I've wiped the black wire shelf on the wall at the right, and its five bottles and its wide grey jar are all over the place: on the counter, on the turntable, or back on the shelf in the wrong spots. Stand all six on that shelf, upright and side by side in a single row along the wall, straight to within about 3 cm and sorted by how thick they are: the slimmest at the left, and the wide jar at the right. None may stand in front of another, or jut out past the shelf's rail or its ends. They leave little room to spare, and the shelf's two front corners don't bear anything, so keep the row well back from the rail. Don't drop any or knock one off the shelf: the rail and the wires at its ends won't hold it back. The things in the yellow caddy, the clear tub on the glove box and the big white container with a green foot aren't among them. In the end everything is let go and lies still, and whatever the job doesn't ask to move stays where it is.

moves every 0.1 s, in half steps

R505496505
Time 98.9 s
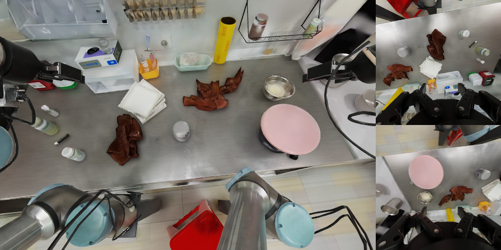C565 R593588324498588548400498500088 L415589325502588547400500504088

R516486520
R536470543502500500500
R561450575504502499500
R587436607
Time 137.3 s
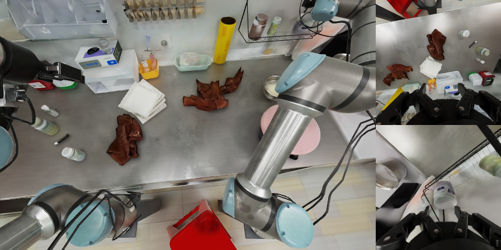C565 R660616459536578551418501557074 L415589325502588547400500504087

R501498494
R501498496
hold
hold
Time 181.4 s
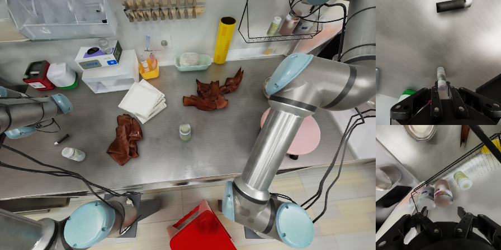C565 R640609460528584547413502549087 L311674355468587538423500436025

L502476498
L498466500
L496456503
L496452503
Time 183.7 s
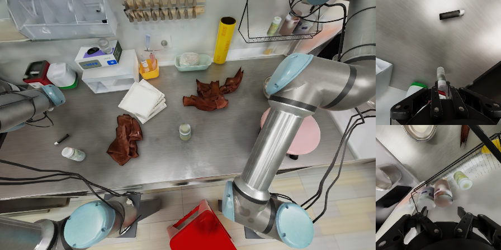C565 R640609460528584547413502549087 L316660357470587539420500439025

L746458586500550500490
L711466570500542500490
L759462565500552500490
L696472542500540500490
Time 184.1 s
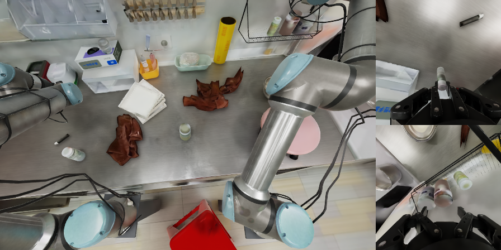C565 R640609460528584547413502549087 L343655366477587545410500456025

L754466536500552500490
L810462520500564500490
L760470512500554500490
L807470490500566500490
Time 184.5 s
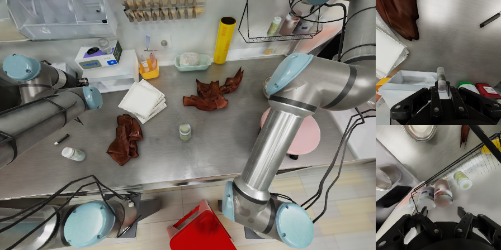C565 R640609460528584547413502549087 L375651370488586549403500477025

L726480484500550500490
L771478458498560500490
L704486461498546500490
L748486433498560500490
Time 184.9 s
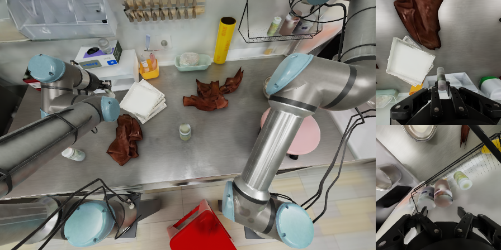C565 R640609460528584547413502549087 L405648367499586551400499500025

L775488400498570500490
L725492413500558500490
L738496384500566500490
L732502363500568500490
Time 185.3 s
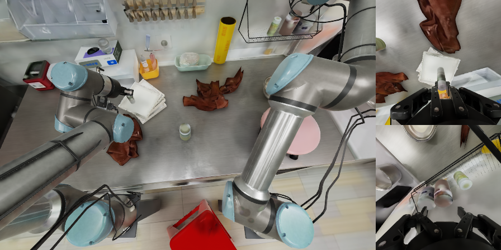C565 R640609460528584547413502549087 L434647356513586549403499526025

L679502386500554500490
L677506372498558500490
L658510368498556500490
L645514366498556500490
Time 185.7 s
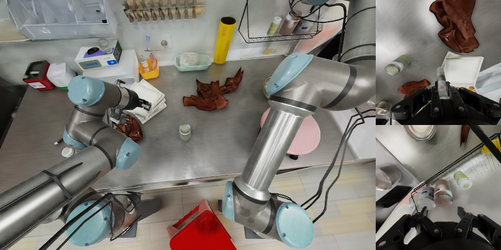C565 R640609460528584547413502549087 L457647341524586545413499549025

L623514376498550500490
L591514401500538500490
L558510433500526500490
L534506460500516500490
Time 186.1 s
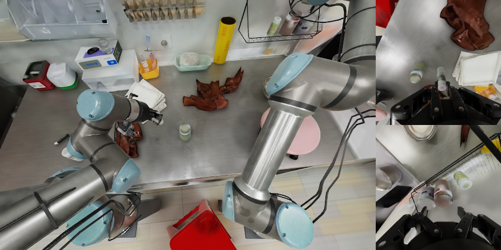C565 R640609460528584547413502549087 L469648329532586540422499563025

L517504479498508500490
L508504488
L505502493
L503502495
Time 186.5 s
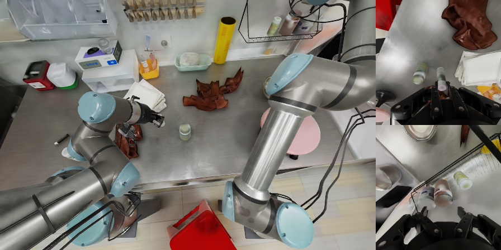C565 R640609460528584547413502549087 L470649327532586539424500565025

hold
hold
hold
hold
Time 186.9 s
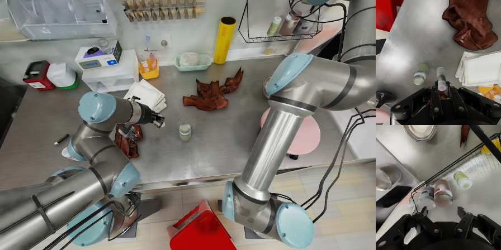C565 R640609460528584547413502549087 L470649327532587538424500565025

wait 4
L504504511
L508508523
L514512532
L517516538
L517516542
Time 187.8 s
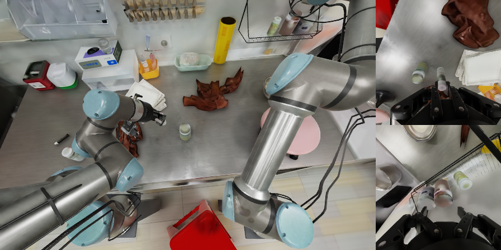C565 R640609460528584547413502549087 L472650330532587538424500565025

L519518541
L520518543
L517516538
L517518538
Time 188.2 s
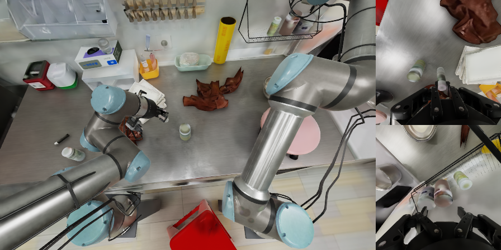C565 R640609460528584547413502549087 L474652335532587538424500565025

L516520536
L517522538
L517524538
L517526538
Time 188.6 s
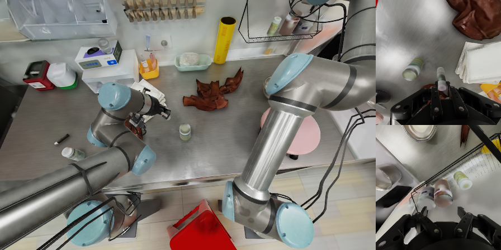C565 R640609460528584547413502549087 L476655339532587538424500565025

L517526538
L513522530
L511524529
L511528527
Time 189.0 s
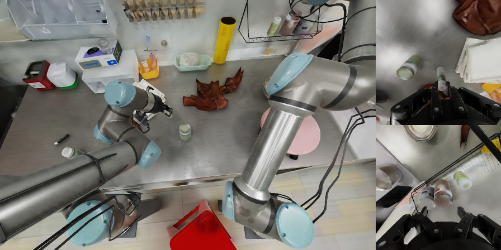C565 R640609460528584547413502549087 L478658343532587538424500565025

L511532527
L511536529
L513538528
L510530523
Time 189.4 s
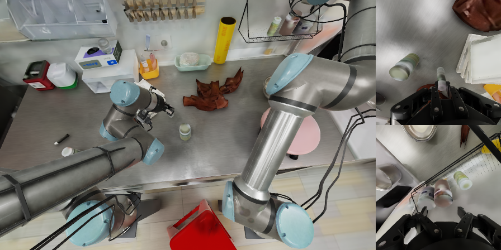C565 R640609460528584547413502549087 L479662347532587538424500565025

L507532517498500502490
L506536513
L504540511
L504544511
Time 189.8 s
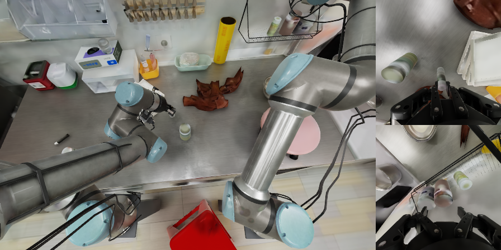C565 R640609460528584547413502549087 L480666348532587538424500565025

L504544510
L501538508
L501534504
L498530502
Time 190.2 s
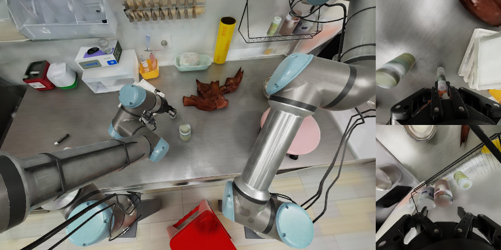C565 R640609460528584547413502549087 L481670350532587538424500565025

L498526500
L498522500
L498518498
L498512498
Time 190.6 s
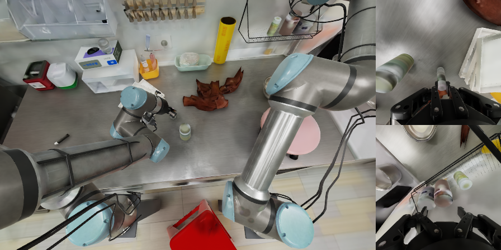C565 R640609460528584547413502549087 L481673350532587538424500565025

L498508498
L498506498500500500521
L498504498500500500521
L498504498500500500521
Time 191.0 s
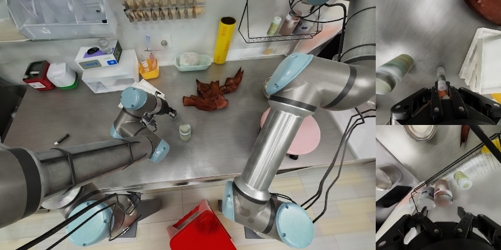C565 R640609460528584547413502549087 L481673350532587538424500565025

L500502498500500500521
L500502500500500500520
hold
hold
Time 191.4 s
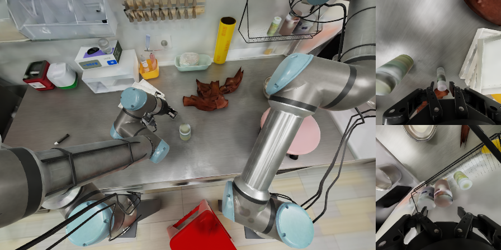C565 R640609460528584547413502549087 L480674350532587538424500565046

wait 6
L500488500
L500476500
L500464500
L500460500
L497456496
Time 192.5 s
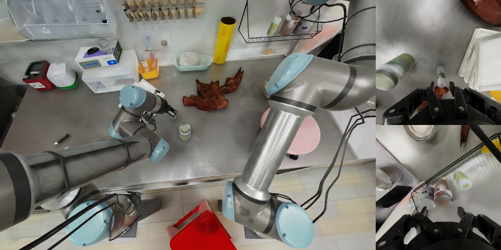C565 R640609460528584547413502549087 L480670350532587538424500565046

L495454495
L495460495
L495466493
L492472491
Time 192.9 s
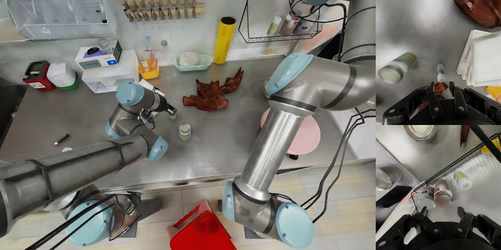C565 R640609460528584547413502549087 L480665349532587538424500565046

L490476488500500500524
L487478486500500500524
L490484490500500500524
L492490491500500500524
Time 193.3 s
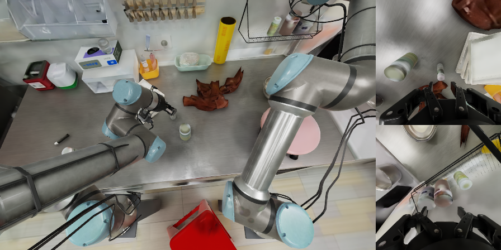C565 R640609460528584547413502549087 L479663348532587538424500565061

L495496495500500500516
L497498496
L497500496
L497500496
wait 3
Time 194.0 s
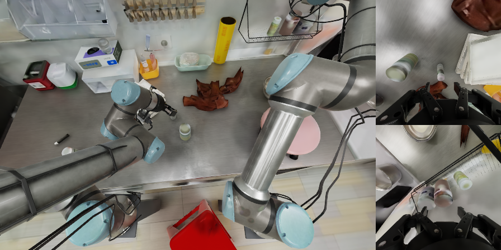C565 R640609460528584547413502549087 L478662347532587538424500565070

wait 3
L492500503
L469500507498498502500
L429500512499496504500
L383500514497494507500
L336498514497490507500
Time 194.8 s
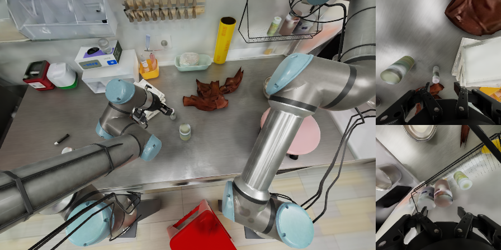C565 R640609460528584547413502549087 L471662348530588538423499564070

L292498505495488509500
L255498489493484509500
L227498470493482507500
L284498468493486505500
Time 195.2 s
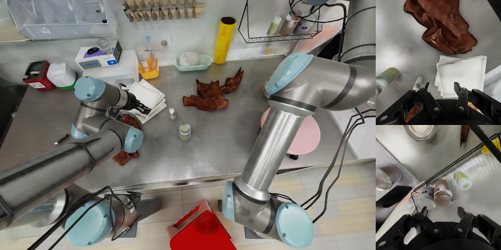C565 R640609460528584547413502549087 L443662348524590537419497559070

L274498447493486505500
L266496424492484503500
L247496397494482503500
L298496411496484503500
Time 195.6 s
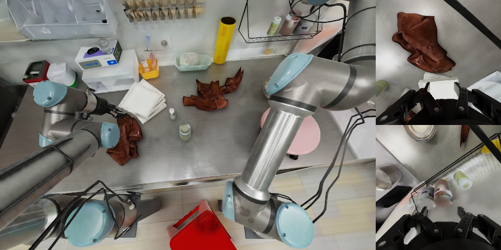C565 R640609460528584547413502549087 L415662340520591536416498554070

L299494390496484501500
L305494371496482499500
L305492347498480498500
L312492327497480496500
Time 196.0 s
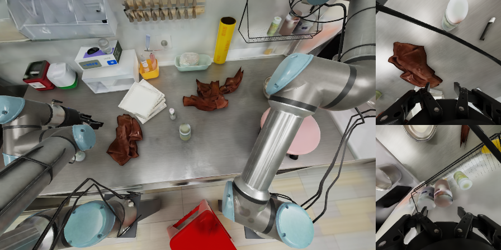C565 R640609460528584547413502549087 L391661326518592536412498547070

L331492320499480496500
L358492323501480496500
L385492335504482497500
L412492355504484497500
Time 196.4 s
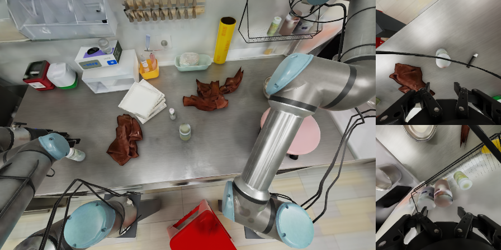C565 R640609460528584547413502549087 L372660305516591537408500540070

L435494381504486497500
L457496414504490497500
L474498446502494500500
L486498468
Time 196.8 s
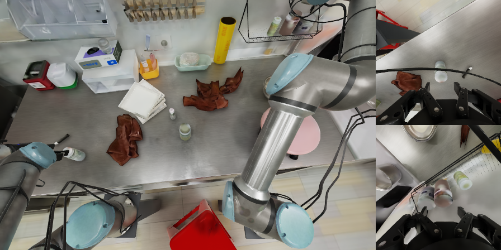C565 R640609460528584547413502549087 L366659293515591539407500536070

L493500483
L497500492
hold
hold
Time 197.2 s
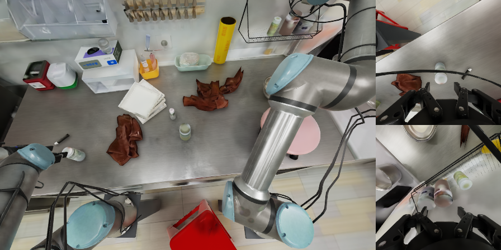C565 R640609460528584547413502549087 L365659292514591539406500535070

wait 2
L503508508
L507518515
L507518517
L505526517
L505532515
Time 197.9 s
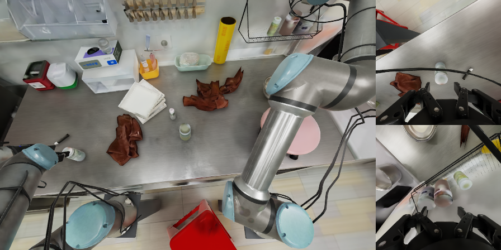C565 R640609460528584547413502549087 L366662293515591539406500535070

L502532512
L501536508
L501540506
L501538504
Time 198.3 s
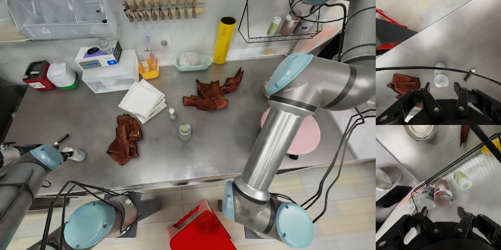C565 R640609460528584547413502549087 L366666294515591539406500535070

L500534502500500500495
L500528502500500500495
L500522502500500500490
L500516502500500500490
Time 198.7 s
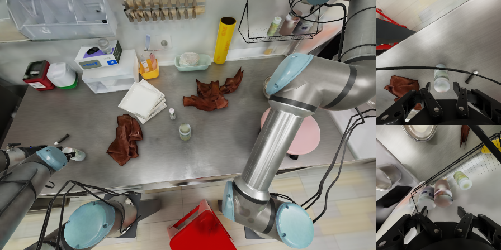C565 R640609460528584547413502549087 L366669294515591539406500535066

L500510502500500500487
L500506502500500500489
L500504502500500500460
L500502502500500500460
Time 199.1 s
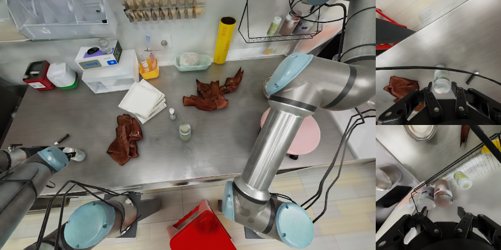C565 R640609460528584547413502549087 L366670294515591539406500535056

L500502502500500500460
L500502502500500500460
L498500502500500500460
L500500500500500500460
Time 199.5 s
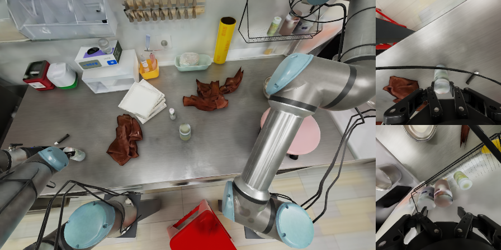C565 R640609460528584547413502549087 L366671294515591539406500535044

L500500500500500500460
L500500500500500500460
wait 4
L500488498
L500476498
L500476498
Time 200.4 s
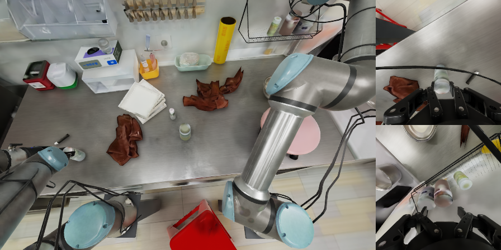C565 R640609460528584547413502549087 L366670294515591539406500535043

L498466500
L500462500
L500456500
L500452500
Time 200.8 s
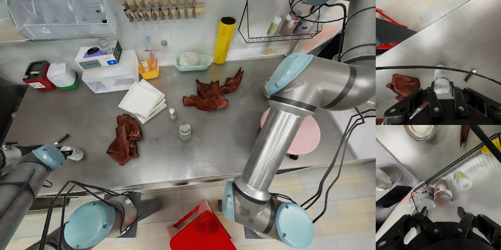C565 R640609460528584547413502549087 L366666294515591539406500535043

L500450500
L500448500
L500456500
L500456500
